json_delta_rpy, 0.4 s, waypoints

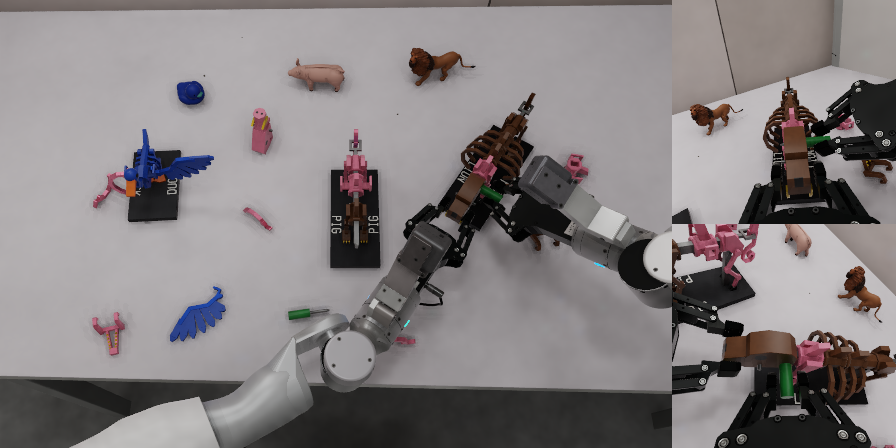R 529 -230 96, 63 56 -53, 76 -57 31, 19. L 505 -172 94, 80 -59 -10, -60 -80 -1, 31. Camera 156 -5 848, 41 0 -91, -3 -100 -1

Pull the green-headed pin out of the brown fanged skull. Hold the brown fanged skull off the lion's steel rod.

{"right": {"position": {"x": 1.1, "y": 1.7, "z": -1.1}, "rotation": {"roll": -0.1, "pitch": 0.0, "yaw": 0.4}, "grip": 0.00}, "left": {"position": {"x": 1.1, "y": -0.4, "z": -0.3}, "grip": 0.00}}
